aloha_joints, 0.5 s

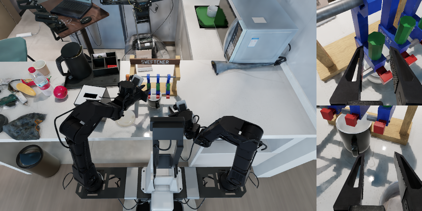R joints 53 105 -30 -56 -33 10, 311 -58 151, 90 32 -31, 34 -94 0, 34. L joints -32 105 -50 -36 -2 1, 405 80 190, 78 -51 -36, -55 -84 0, 30. Camera -172 32 904, 55 -2 -84, -1 -100 1
[-0.562, 1.829, -0.870, -0.635, -0.027, 0.026, 0.30, 0.928, 1.839, -0.521, -0.976, -0.581, 0.173, 0.33]

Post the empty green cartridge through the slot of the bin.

[-0.562, 1.900, -0.924, -0.644, -0.027, 0.026, 0.00, 0.928, 1.839, -0.521, -0.976, -0.581, 0.173, 0.34]
